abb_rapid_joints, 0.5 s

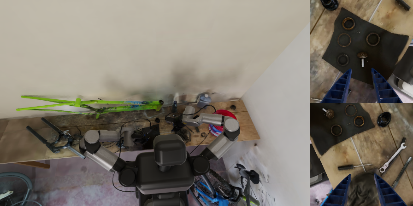R joints 73 -139 -86 -125 76 -56 86, 329 -131 127, 11 28 -95, 93 -36 0, 45. L joints 59 140 54 -143 68 32 53, 284 110 79, 22 -37 -90, -86 -52 1, 39. Camera -99 45 1293, 51 -3 -86, -9 -100 -2
T_ROB_R: MoveAbsJ [72.7,-139.4,-86.0,-124.7,75.9,-56.0,85.7], vmax, fine, tool0;
T_ROB_R: g_MoveTo 45.1;
T_ROB_L: MoveAbsJ [58.7,140.4,54.4,-143.3,68.4,31.8,53.0], vmax, fine, tool0;
T_ROB_L: g_MoveTo 39.1;

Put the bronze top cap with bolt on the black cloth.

T_ROB_R: g_MoveTo 45.4;
T_ROB_L: MoveAbsJ [47.8,135.4,50.7,-146.0,79.9,32.9,61.0], vmax, fine, tool0;
T_ROB_L: g_MoveTo 51.5;
